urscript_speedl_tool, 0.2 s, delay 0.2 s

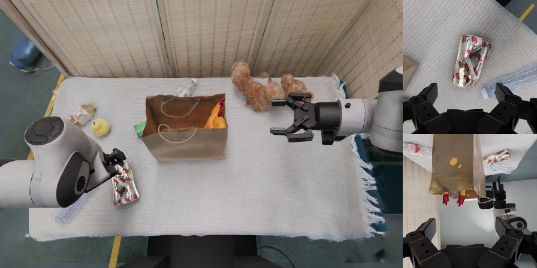R 201 542 286, -94 30 16, -18 -6 -98, 85. L -309 703 167, -2 100 -1, -82 -3 -57, 85. Camera 892, 0 92 39, 100 0 0

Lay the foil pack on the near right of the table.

speedl(in_tool([0.196, 0.049, -0.171, -0.08, 0.91, -0.14]), a=5) # right
rq_move(1) # right
speedl(in_tool([-0.017, -0.001, 0.111, 0.00, 0.03, 0.03]), a=5) # left
rq_move(0) # left
